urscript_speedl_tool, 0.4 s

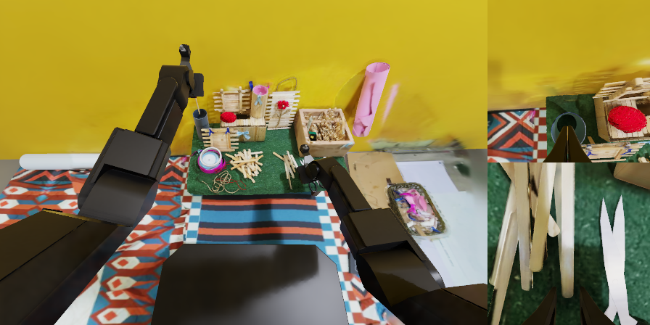R 245 679 332, -9 95 28, 96 1 28, 19. L -172 427 540, 0 74 67, 100 2 -2, 1. Base. Camera 692, 0 86 50, 100 0 0

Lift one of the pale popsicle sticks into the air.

speedl(in_tool([-0.008, 0.000, -0.002, -0.01, -0.06, 0.00]), a=5) # right
rq_move(221) # right
speedl(in_tool([-0.026, -0.016, 0.048, 0.02, 0.08, -0.01]), a=5) # left
rq_move(255) # left
set_base([0.000, 0.000, 0.000])
